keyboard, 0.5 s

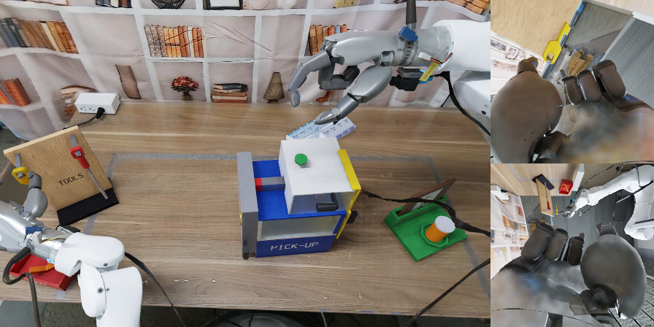R 94 310 351, -59 66 -46, 78 33 -52, 32, tips -56 -136 238, -53 -176 237, -21 -135 138, -1 -137 134, 13 -143 127. L -479 537 382, -31 30 90, -94 1 -33, 50, tips -70 135 220, -69 197 220, -33 154 123, -15 157 118, 1 164 112. Camera 789, 0 78 63, 100 0 0

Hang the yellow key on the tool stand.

R> z2 L> d4 r19 s21 e4 z2
